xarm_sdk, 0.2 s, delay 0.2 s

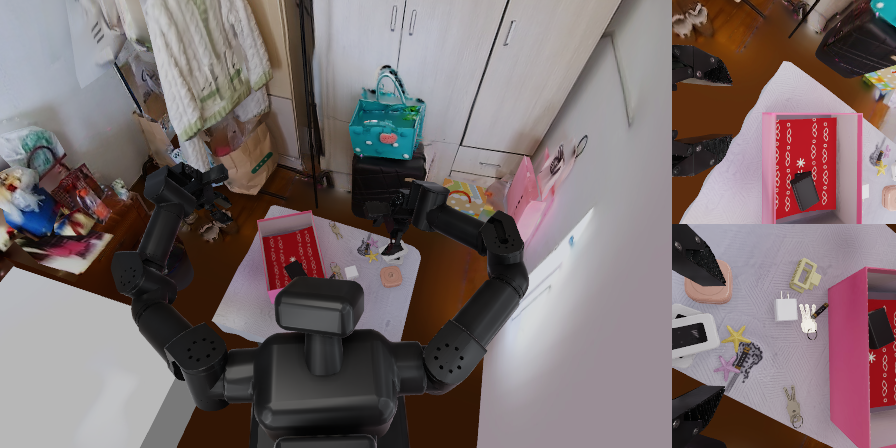R 496 -180 102, -6 34 -94, 99 17 0, 77. L 587 316 170, 8 -42 -90, -98 -19 0, 25. Camera -184 -10 1304, 53 -2 -84, -3 -100 1
right.set_servo_cartesian([495.8, -180.5, 102.4, 179.9, -20.2, 99.6])
right.set_gripper_position(795)
left.set_servo_cartesian([587.0, 315.5, 169.9, -179.7, -25.2, -79.3])
left.set_gripper_position(260)

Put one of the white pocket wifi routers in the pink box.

right.set_servo_cartesian([506.3, -235.6, 89.4, 180.0, -20.0, 107.8])
right.set_gripper_position(793)
left.set_servo_cartesian([587.0, 315.5, 170.0, -179.7, -25.2, -79.2])
left.set_gripper_position(271)
